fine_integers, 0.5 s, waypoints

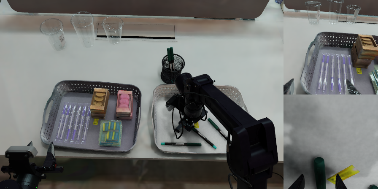R 368 -179 22, -10 -10 -99, 73 -69 0, 34. L 230 303 160, 97 0 -25, 1 -100 6, 61. Camera 16 5 870, 49 0 -87, 3 -100 1
36786,-17879,2245,28265,12178,-1992,3420,22980,30290,15967,24463,710,19031,6139

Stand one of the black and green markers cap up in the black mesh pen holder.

36794,-17979,1640,28190,12308,-2105,1870,22979,30282,15971,24452,686,19018,6238
